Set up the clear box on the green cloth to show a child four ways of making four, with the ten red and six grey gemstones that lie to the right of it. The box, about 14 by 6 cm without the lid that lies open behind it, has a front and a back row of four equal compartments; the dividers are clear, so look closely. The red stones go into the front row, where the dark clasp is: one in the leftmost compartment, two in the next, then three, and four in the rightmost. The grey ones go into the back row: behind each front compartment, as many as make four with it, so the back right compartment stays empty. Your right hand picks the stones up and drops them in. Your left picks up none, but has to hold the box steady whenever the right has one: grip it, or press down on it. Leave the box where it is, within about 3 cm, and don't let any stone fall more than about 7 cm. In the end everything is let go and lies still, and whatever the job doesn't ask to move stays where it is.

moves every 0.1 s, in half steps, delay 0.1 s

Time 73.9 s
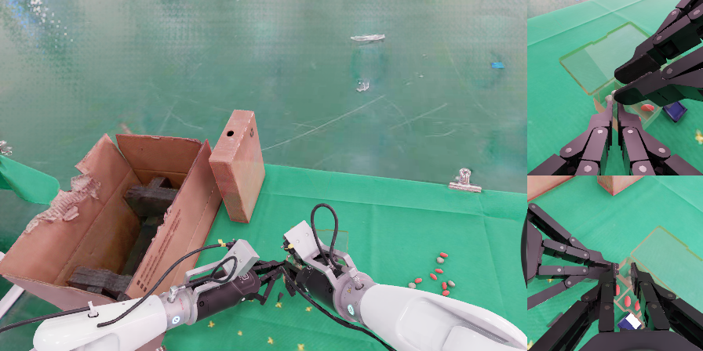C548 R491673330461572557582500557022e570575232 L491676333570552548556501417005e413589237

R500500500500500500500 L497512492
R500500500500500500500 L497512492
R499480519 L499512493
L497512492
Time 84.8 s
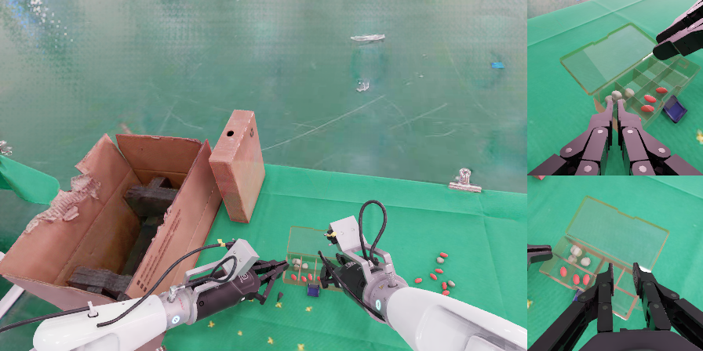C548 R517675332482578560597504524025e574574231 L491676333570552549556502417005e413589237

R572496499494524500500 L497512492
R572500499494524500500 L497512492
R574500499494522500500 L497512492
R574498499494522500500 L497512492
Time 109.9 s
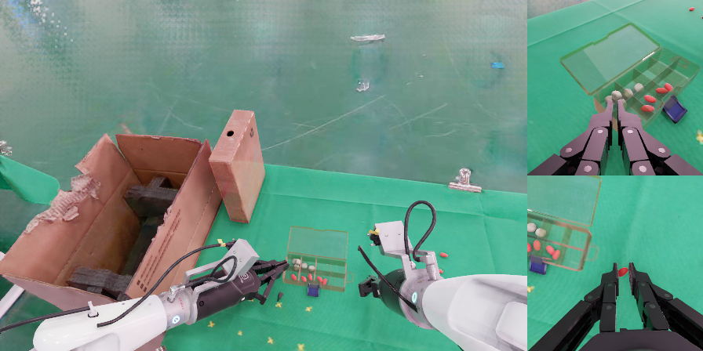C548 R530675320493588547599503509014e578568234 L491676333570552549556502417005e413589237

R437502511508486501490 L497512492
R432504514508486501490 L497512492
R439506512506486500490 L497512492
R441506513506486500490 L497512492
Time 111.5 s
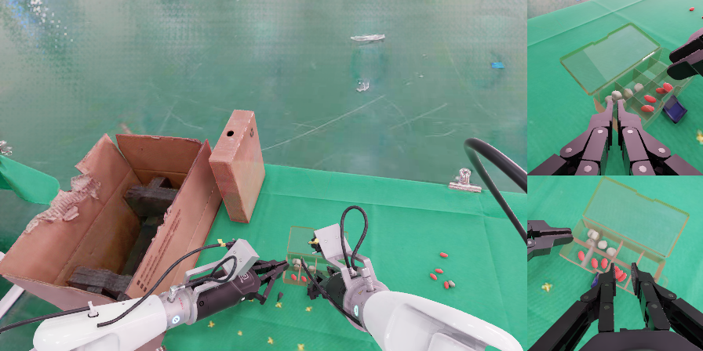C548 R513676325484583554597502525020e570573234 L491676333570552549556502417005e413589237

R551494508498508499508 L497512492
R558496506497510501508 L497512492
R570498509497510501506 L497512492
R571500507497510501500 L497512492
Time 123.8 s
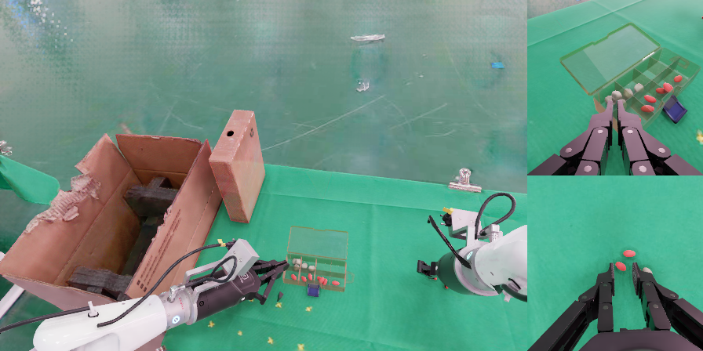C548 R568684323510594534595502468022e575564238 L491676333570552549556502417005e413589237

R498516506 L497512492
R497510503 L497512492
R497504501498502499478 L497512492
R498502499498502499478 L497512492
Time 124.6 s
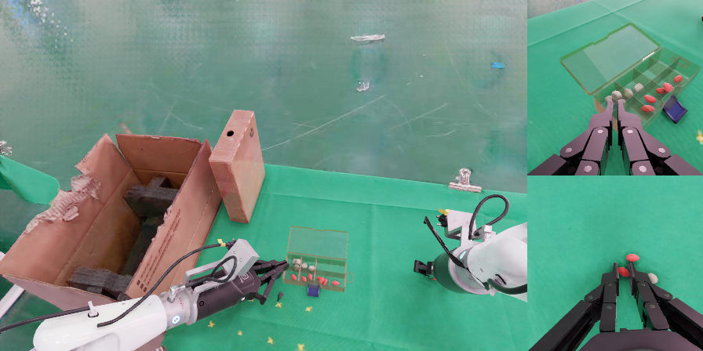C548 R567686324510594533595502467013e573564240 L491676333570552549556502417005e413589237

R486466498 L497512492
R481468503 L497512492
R487484501 L497512492
R488492497 L497512492
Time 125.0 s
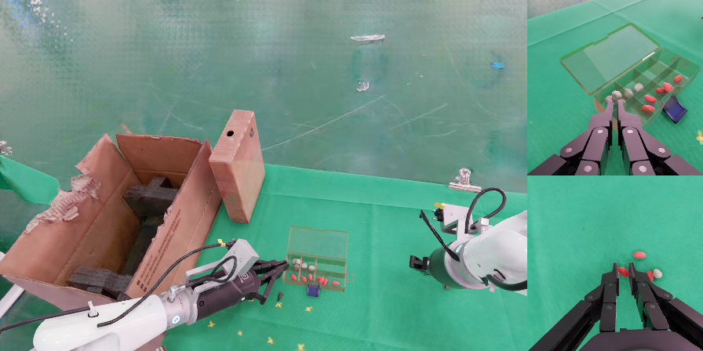C548 R564681324510594533595502467013e573563240 L491676333570552549556502417005e413589237

R487490501 L497512492
R487492501 L497512492
R488492502 L497512492
R487492501 L497512492
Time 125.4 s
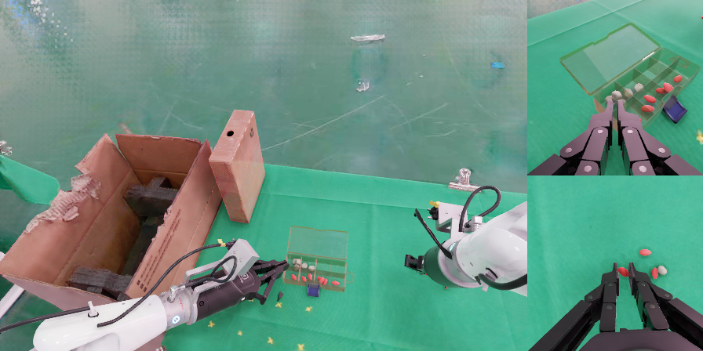C548 R561680324510594533595502467013e572562241 L491676333570552549556502417005e413589237

R491494501 L497512492
R496498499e502490505 L497512492
Re502490505 L497512492
L497512492
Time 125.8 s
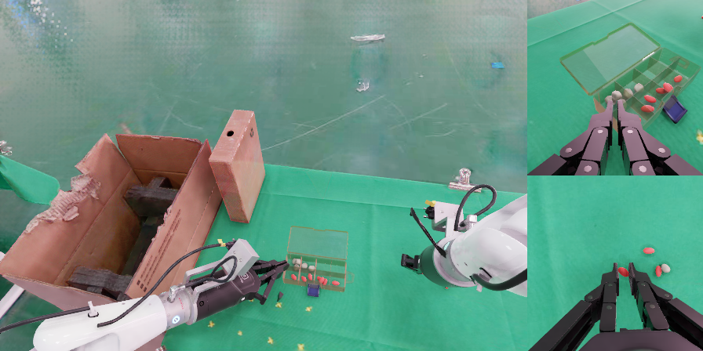C548 R560679324510594533595501468013e572561242 L491676333570552549556502417005e413589237

L497512492
L497512492
L497512492
L497512492
L497512492
R478492500502492501490 L497512492
R456484497504486500490 L497512492
R441486496507480499490 L497512492
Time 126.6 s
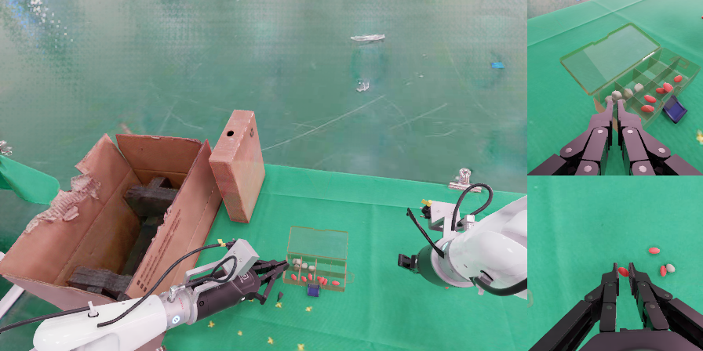C548 R555677325508593536596503472013e573561241 L491676333570552549556502417005e413589237

R438492492507476499490 L497512492
R447496492507480499490 L497512492
R444498495507480499490 L497512492
R435498495507478499490 L497512492
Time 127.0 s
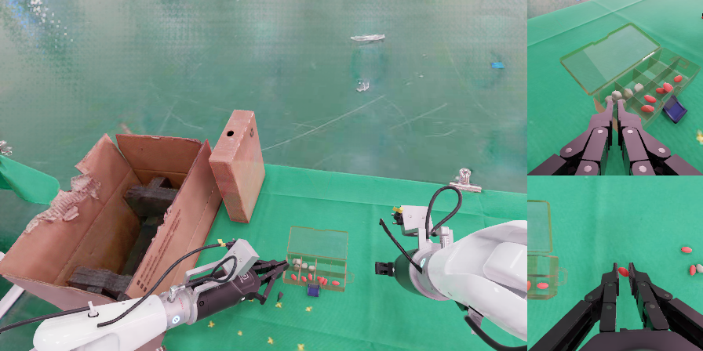C548 R543675323502591541599503488013e575563239 L491676333570552549556502417005e413589237

R439498497507480499490 L497512492
R436500498507480499490 L497512492
R432504496507478499490 L497512492
R437502496506480500490 L497512492
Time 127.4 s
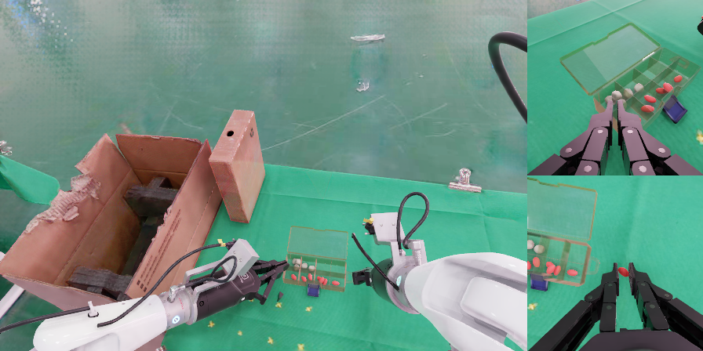C548 R529675323496589546600502503013e573565239 L491676333570552549556502417005e413589237

R442506498506480500490 L497512492
R442510498507480499490 L497512492
R451514498504484500490 L497512492
R466512499504488500490 L497512492
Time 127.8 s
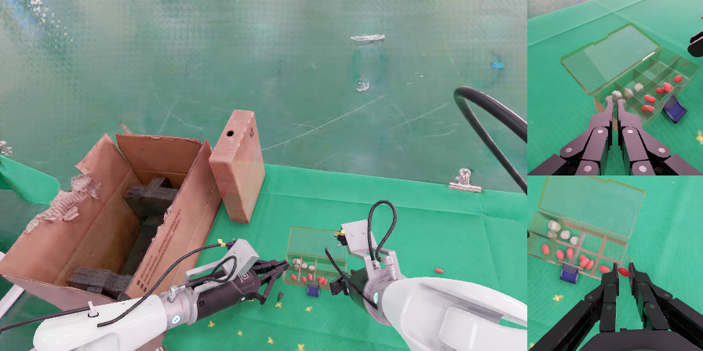C548 R517677322489587549598502517013e571568238 L491676333570552549556502417005e413589237

R488510502 L497512492
R496510499 L497512492
R499502502500498500514 L497512492
R500500500500498500513 L497512492
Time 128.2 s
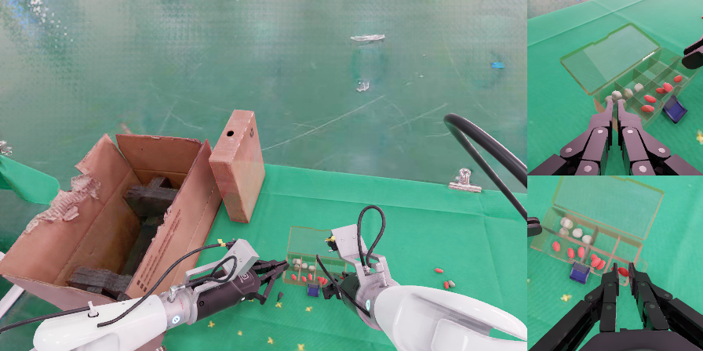C548 R516678322489586549598502519015e570569237 L491676333570552549556502417005e413589237

R502492501500500500510 L497512492
R502486501 L497512492
R530486501 L497512492
R562490501496502499500 L497512492
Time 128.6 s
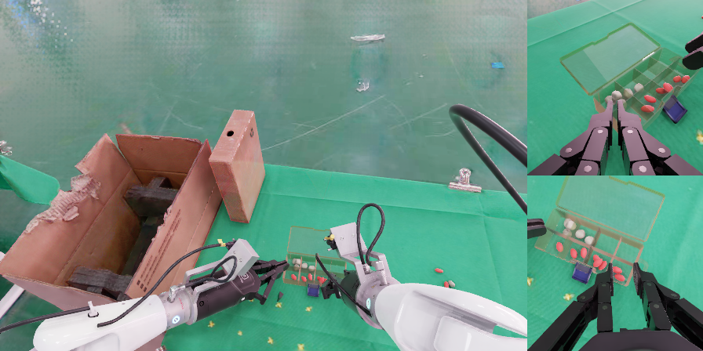C548 R517676322488586549598502520025e573567237 L491676333570552549556502417005e413589237

R566494503 L497512492
R558494506497502501500 L497512492
R564498502496500500500 L497512492
R578498505 L497512492
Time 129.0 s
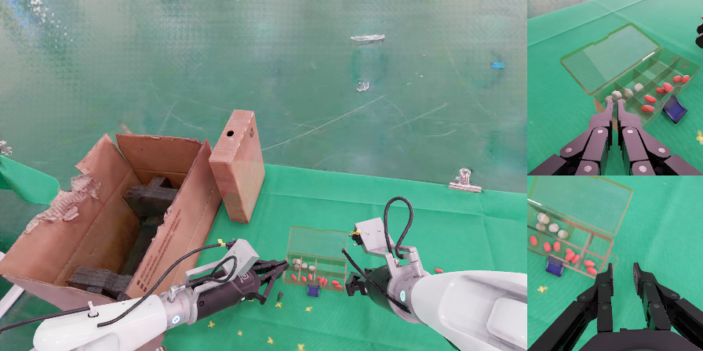C548 R533675323489588547598502520025e581563235 L491676333570552549556502417005e413589237

R549498502e522494487 L497512492
R549502501496502499500 L497512492
R559502502 L497512492
R578500505496502500500 L497512492
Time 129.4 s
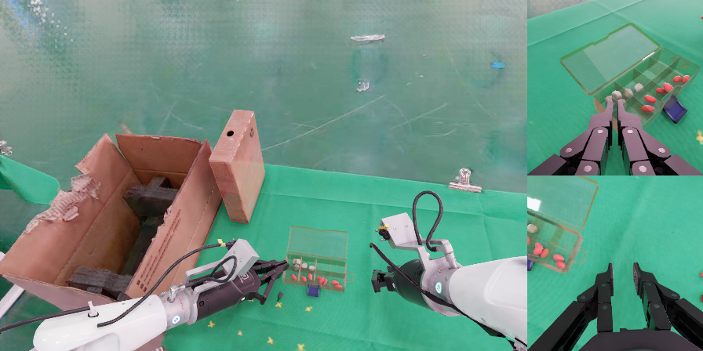C548 R543675323490589545598501520025e585561234 L491676333570552549556502417005e413589237

R551502501 L497512492
R548502504 L497512492
R558506502498500499500 L497512492
R576506503496504499500 L497512492
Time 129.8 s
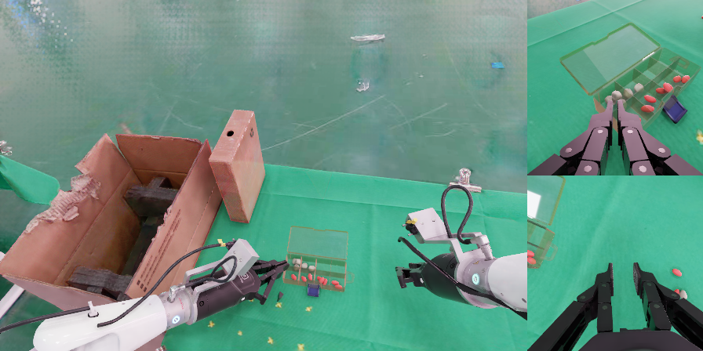C548 R557676323490590543598501520025e590558232 L491676333570552549556502417005e413589237

R549502502 L497512492
R535506505497502501500 L497512492
R532508506 L497512492
R530508506e494510498 L497512492
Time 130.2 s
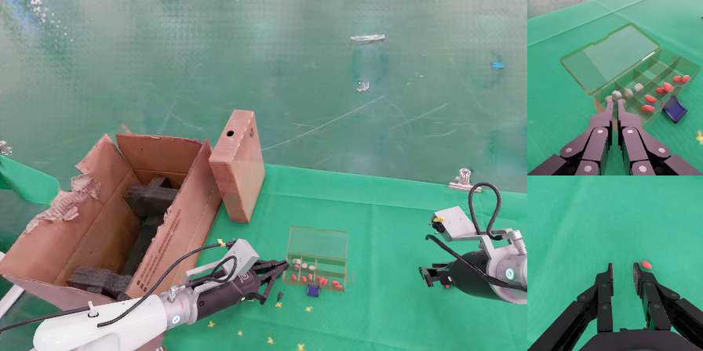C548 R565678323491591541598501520025e591557231 L491676333570552549556502417005e413589237

R522506505 L497512492
R522508500497502501500 L497512492
R517506500 L497512492
R511506500 L497512492
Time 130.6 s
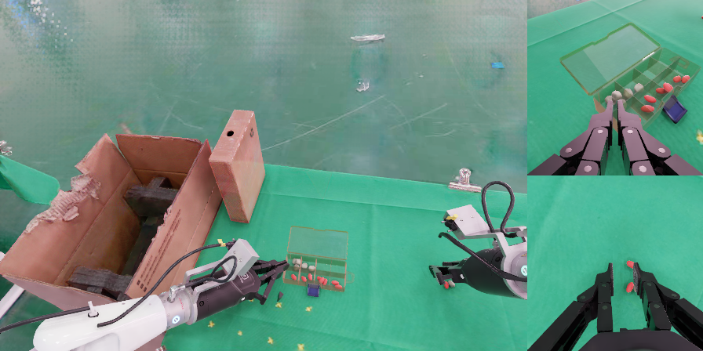C548 R570679324491591541598501520025e590558231 L491676333570552549556502417005e413589237

R510504502 L497512492
R513506501 L497512492
R510504502497502501500 L497512492
R504504501 L497512492
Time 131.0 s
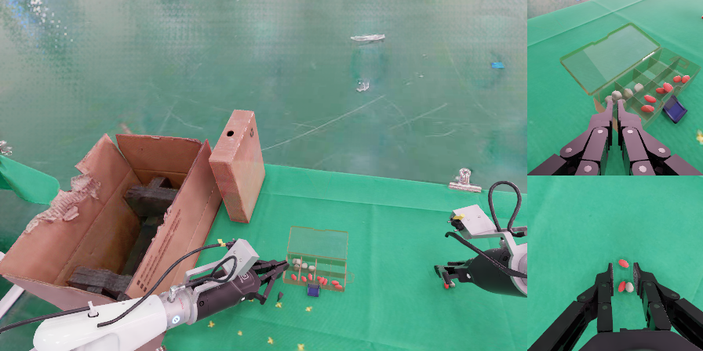C548 R573680324491591540598501519025e590558231 L491676333570552549556502417005e413589237

L497512492
L497512492
L497512492
L497512492
L497512492
L497512492
L497512492
R500516506 L497512492
R497530512 L497512492
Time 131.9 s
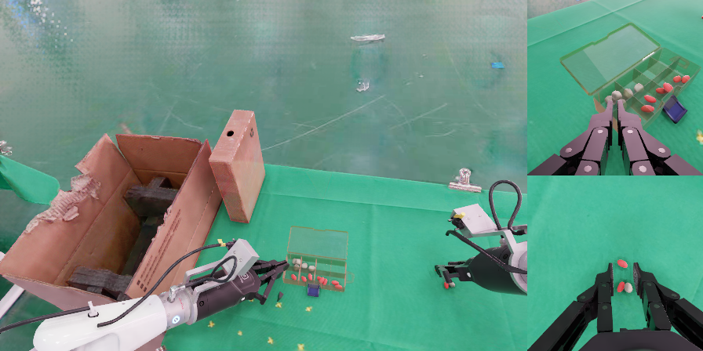C548 R573682325491591540598501519025e586560233 L491676333570552549556502417005e413589237

R493530512 L497512492
R493520512 L497512492
R496512509 L497512492
R498510506 L497512492
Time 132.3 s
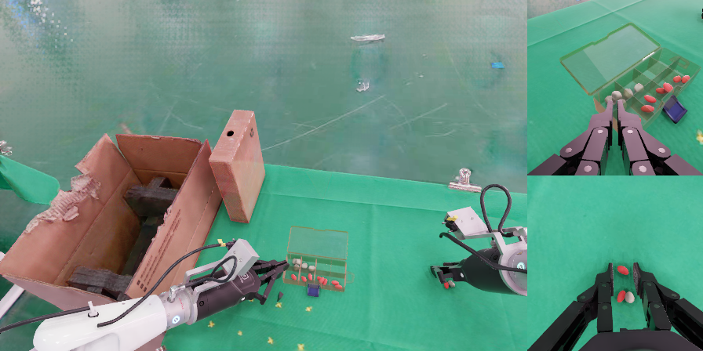C548 R572686327491591540598502519025e582562236 L491676333570552549556502417005e413589237

R499506504500500500476 L497512492
R499502502500500500476 L497512492
R497502497500500500487 L497512492
R499502497500500500489 L497512492
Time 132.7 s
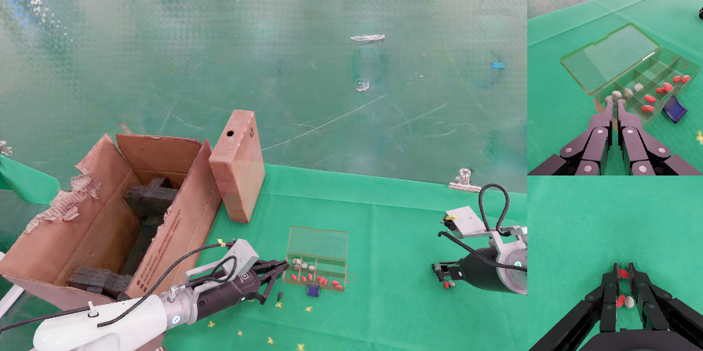C548 R571686328490591540598502519012e580562236 L491676333570552549556502417005e413589237

R503502497501498498489 L497512492
R505502498501500498489 L497512492
R496484499 L497512492
R489466500 L497512492
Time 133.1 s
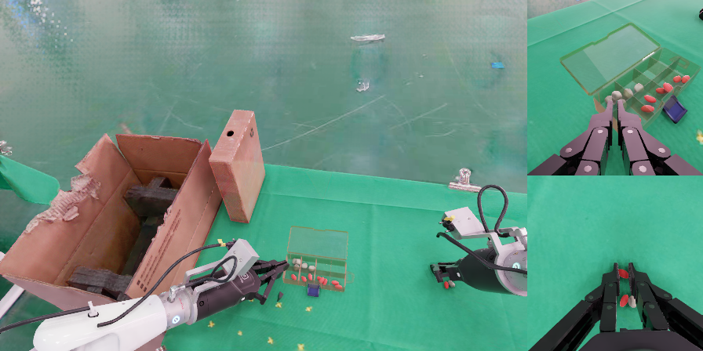C548 R569684327490591540598503518012e582561235 L491676333570552549556502417005e413589237

R487468501 L497512492
R490484498 L497512492
R491494496 L497512492
R492494499 L497512492
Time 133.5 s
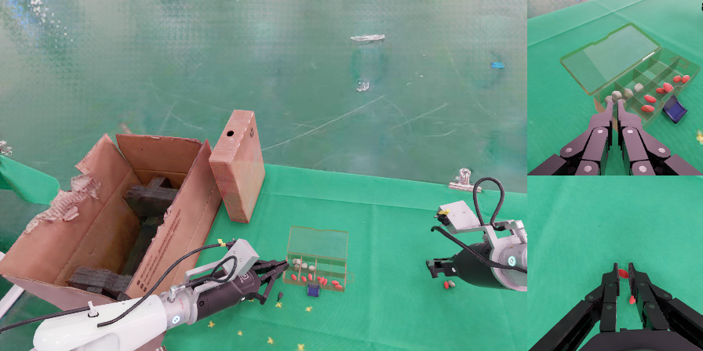C548 R566680328490591541598502519012e585559235 L491676333570552549556502417005e413589237

R492494499 L497512492
R492494499 L497512492
R492494499 L497512492
R496496499 L497512492
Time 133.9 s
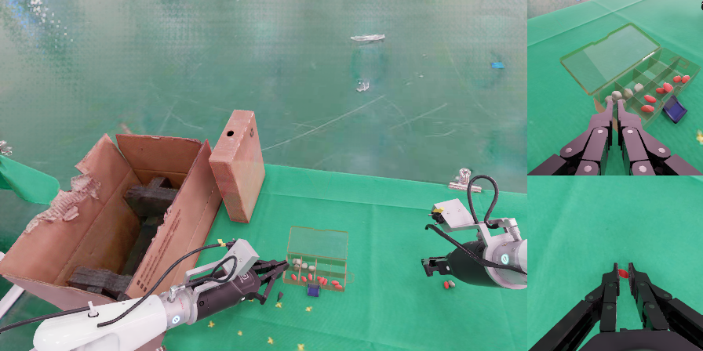C548 R564679328490591540598502519012e585558235 L491676333570552549556502417005e413589237

L497512492
R503500497 L497512492
R503500497 L497512492
R505500498 L497512492
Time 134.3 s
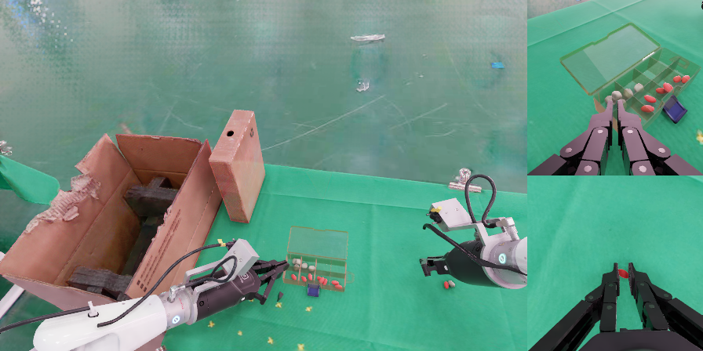C548 R563679328490591540598502519012e585558235 L491676333570552549556502417005e413589237

R504500500 L497512492
R503502499 L497512492
L497512492
L497512492
L497512492
L497512492
L497512492
L497512492
L497512492
R477492497 L497512492
R453482494504500501490 L497512492
R436482493 L497512492
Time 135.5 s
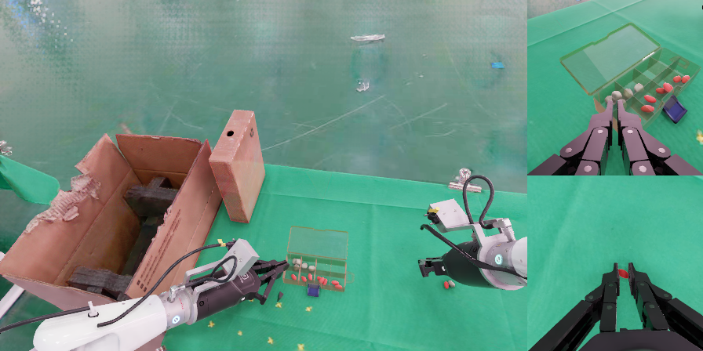C548 R558677327490591541598503518012e585558235 L491676333570552549556502417005e413589237

R438490492504498500490 L497512492
R432492492 L497512492
R428496490504496500490 L497512492
R430498491 L497512492
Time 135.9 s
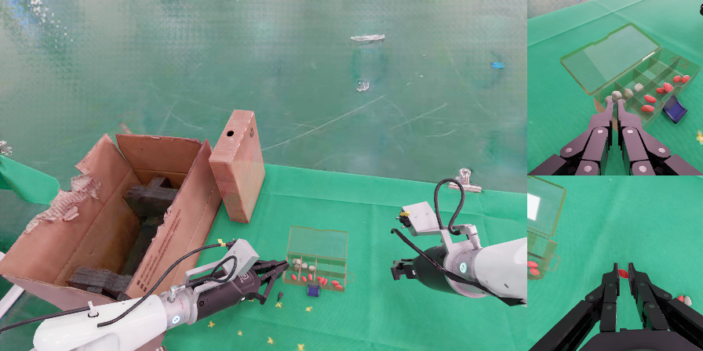C548 R545675326490589544598503518012e584559236 L491676333570552549556502417005e413589237

R432500488503496499490 L497512492
R428500490504498500490 L497512492
R429504489504498500490 L497512492
R430502491504498500490 L497512492
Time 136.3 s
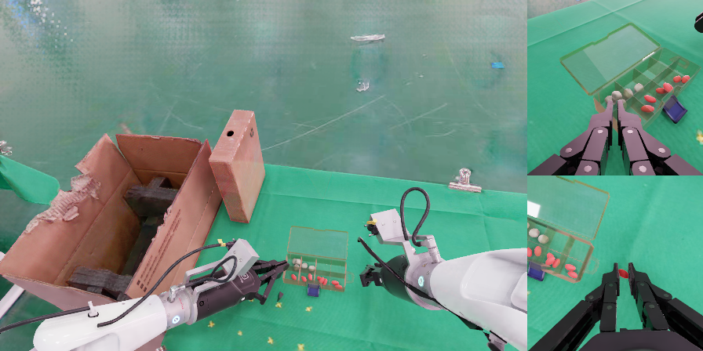C548 R530675324489588546598502518012e578563237 L491676333570552549556502417005e413589237

R432504492 L497512492
R432508492504498500490e456536497 L497512492
R448512494e466534493 L497512492
R467514497 L497512492
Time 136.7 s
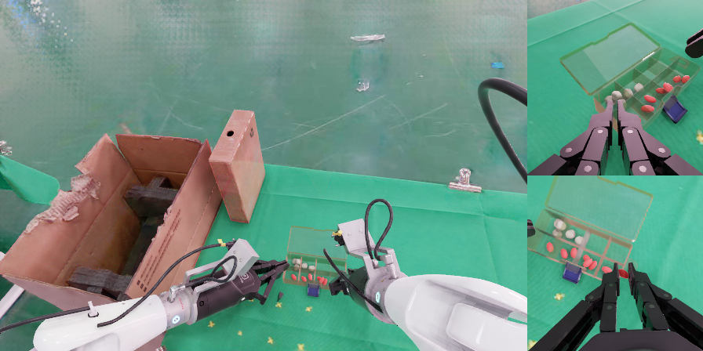C548 R516678322489587549598502520012e571568237 L491676333570552549556502417005e413589237

R488508502 L497512492
R494506500 L497512492
R499502502502500501514 L497512492
R497498501502500501508 L497512492
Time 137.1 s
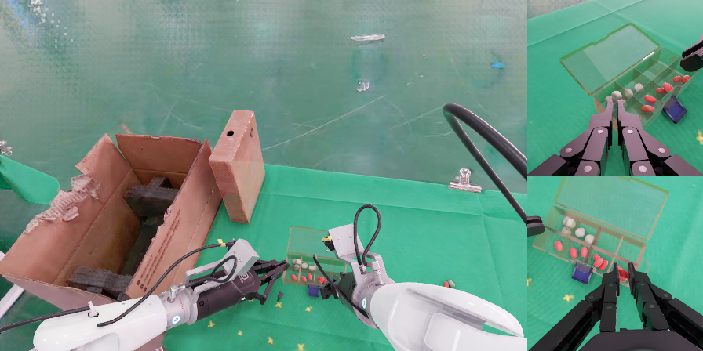C548 R515679323489586549598502520014e569570237 L491676333570552549556502417005e413589237

R500490500500500500505 L497512492
R502484501 L497512492
R531484498497508501500 L497512492
R561488492496516500500 L497512492
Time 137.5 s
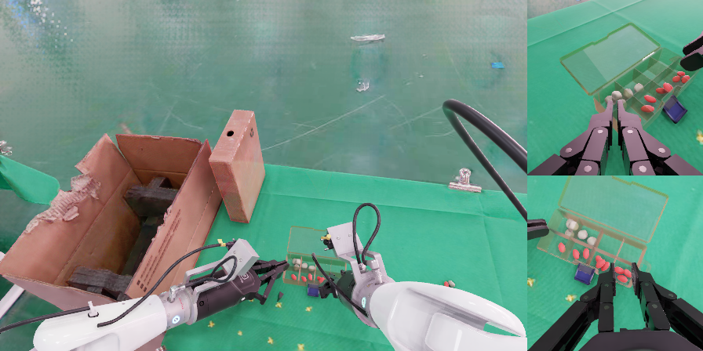C548 R519676322490587549599502516020e571569237 L491676333570552549556502417005e413589237

R555492496496514500500 L497512492
R549494496496512500500 L497512492
R561496494496516500500 L497512492
R572498492496518500500 L497512492
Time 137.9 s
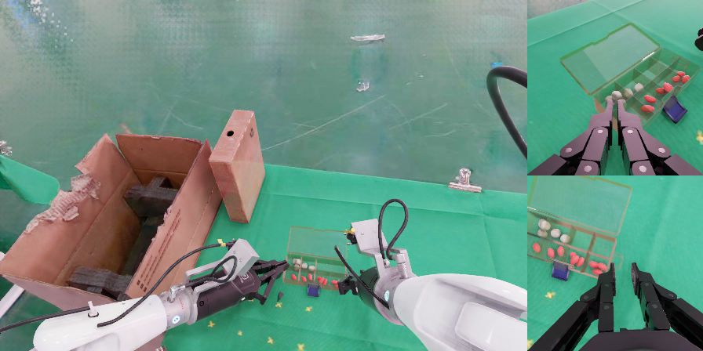C548 R529676321495588547600502507020e575567236 L491676333570552549556502417005e413589237

R568496493495516502500 L497512492
R569496494493518501500 L497512492
R569498495494518500500 L497512492
R568500493496516500500 L497512492
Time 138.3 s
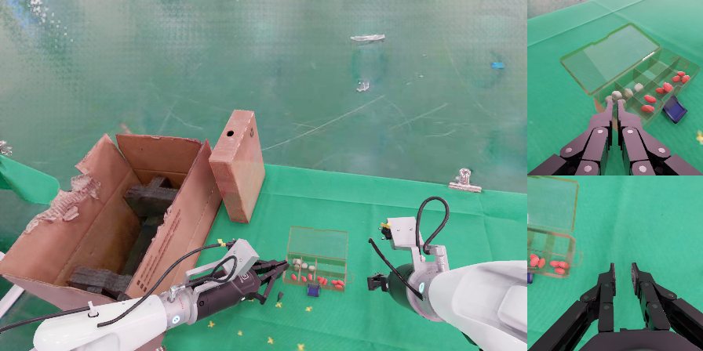C548 R544675319500590543600503494020e580564235 L491676333570552549556502417005e413589237

R572502492496518500500 L497512492
R571502494494518500500 L497512492
R567502495493518501500 L497512492
R567502495495518502500 L497512492
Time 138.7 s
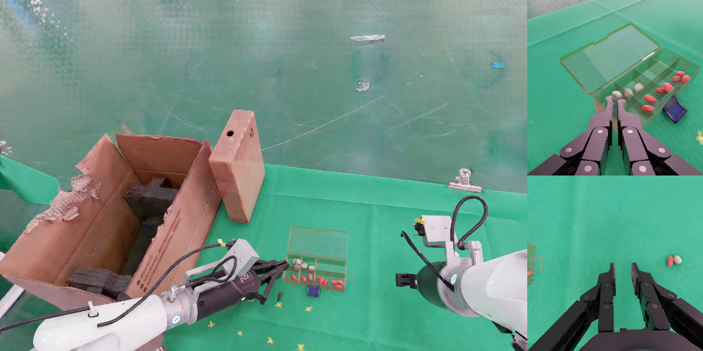C548 R557676318505592539599502483020e583563234 L491676333570552549556502417005e413589237

R562504495496516500500 L497512492
R535502499497508501500 L497512492
R525502502499508502500 L497512492
R530506501497510501500 L497512492
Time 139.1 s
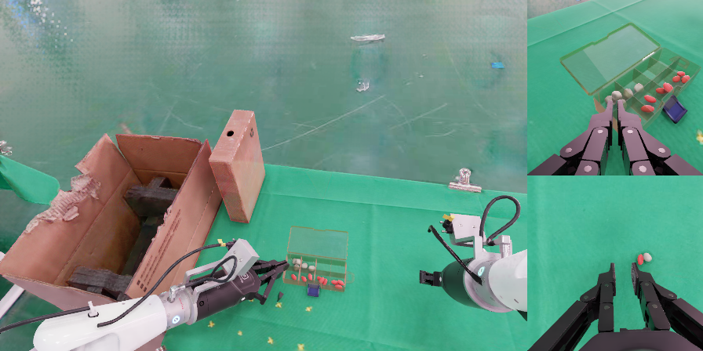C548 R567678317508593536597502474020e585562233 L491676333570552549556502417005e413589237

R530508499497508501500 L497512492
R519504501499506502500 L497512492
R514504502 L497512492
R515504500497504501500 L497512492
